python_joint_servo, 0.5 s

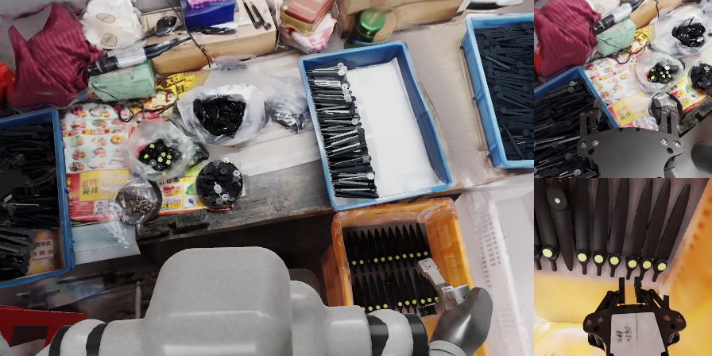R joints -29 25 26 -65 -27 26 49, 70 -525 -255, 1 1 -100, 27 -96 0, 14. L joints 25 44 -56 -119 -18 57 -69, 357 424 254, 75 -33 -58, -40 -92 1, 70. Camera 25 -38 1141, 32 -2 -95, -3 -100 1
right.servo_j([-0.498, 0.439, 0.447, -1.134, -0.466, 0.454, 0.857])
right.gripper.move(0.014)
left.servo_j([0.441, 0.769, -0.970, -2.072, -0.315, 0.990, -1.196])
left.gripper.move(0.070)

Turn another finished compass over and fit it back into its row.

right.servo_j([-0.534, 0.676, 0.129, -1.167, -0.708, -0.083, 0.829])
right.gripper.move(0.016)
